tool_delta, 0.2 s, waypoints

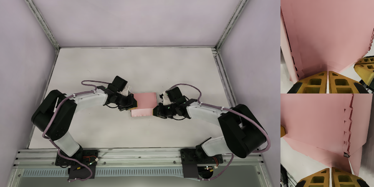R 77 814 329, -66 75 10, 75 66 3, 0. L -26 800 367, 64 77 3, 77 -64 4, 0. Camera 852, 0 87 49, 100 0 0

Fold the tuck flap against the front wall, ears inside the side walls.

R501498499501501500500 L498497498501500499500
